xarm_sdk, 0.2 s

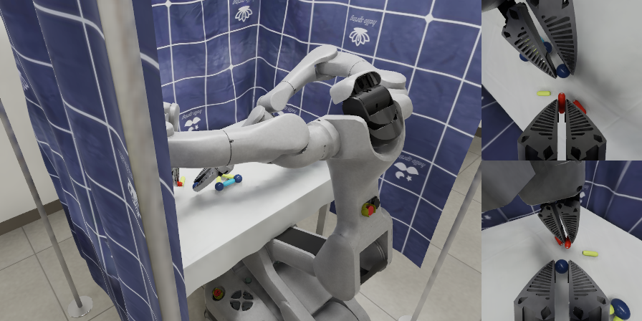R 432 206 70, 38 55 -74, 82 -57 0, 32. L 492 262 76, 25 -15 -96, -64 72 -28, 16. Camera -465 763 889, 63 -53 -56, -65 -76 0
right.set_servo_cartesian([432.3, 206.3, 70.5, 179.9, -42.2, 55.3])
right.set_gripper_position(227)
left.set_servo_cartesian([492.4, 261.9, 76.1, -163.5, 4.7, -136.9])
left.set_gripper_position(112)

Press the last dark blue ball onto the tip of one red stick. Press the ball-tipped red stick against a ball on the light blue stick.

right.set_servo_cartesian([436.2, 213.2, 73.6, 180.1, -42.5, 55.0])
right.set_gripper_position(149)
left.set_servo_cartesian([492.9, 262.2, 77.7, -162.5, 4.9, -139.8])
left.set_gripper_position(1)
